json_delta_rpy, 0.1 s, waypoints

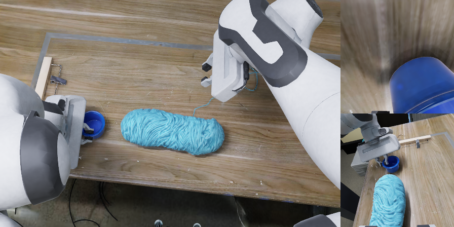R 523 -22 269, -18 61 -77, 97 0 -22, 34. L 413 289 45, 16 -61 -78, 98 0 19, 10. Camera 108 24 1040, 37 4 -93, 10 -100 0

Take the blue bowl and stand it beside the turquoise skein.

{"right": {"rotation": {"roll": 0.2, "pitch": -0.1, "yaw": 0.2}}, "left": {"position": {"x": 7.8, "y": 2.1, "z": -1.9}, "rotation": {"roll": -0.1, "pitch": -1.6, "yaw": 0.1}, "grip": 0.00}}
